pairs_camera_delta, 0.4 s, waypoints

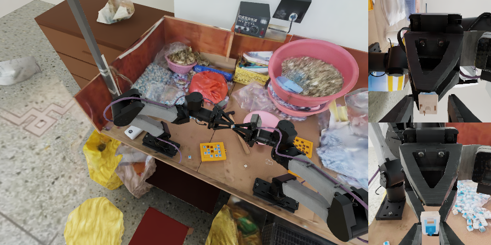R 224 23 806, -90 -31 31, 43 -75 50, 12. L 199 9 810, 91 36 -22, 1 -54 -84, 25. Camera 928, 0 -54 -84

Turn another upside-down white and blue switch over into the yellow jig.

R: position x=-15 y=+16 z=+29 rotation rx=-1.5 ry=+10.7 rz=-11.6 grip=-5 | L: position x=-38 y=-15 z=+17 rotation rx=+9.0 ry=-2.6 rz=+8.4 grip=-1
